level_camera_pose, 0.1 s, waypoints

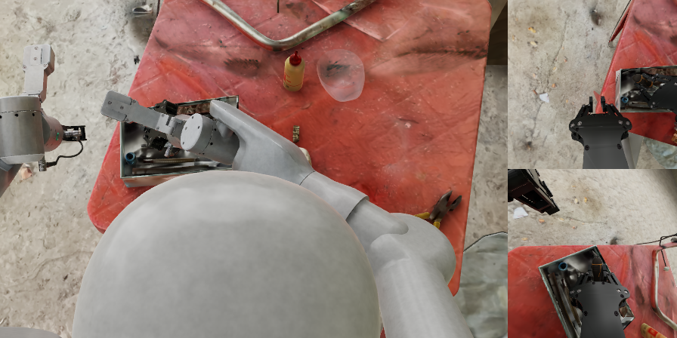R -191 1037 561, -52 69 50, 34 -37 86, 25. L -327 986 504, -5 91 42, 99 0 11, 19. Camera 1108, 0 91 41, 100 0 0
R452759390448569550534463586025 L418747376495591542599500511019

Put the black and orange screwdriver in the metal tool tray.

R452759390448569550535463586000 L418747376495591542599500511018
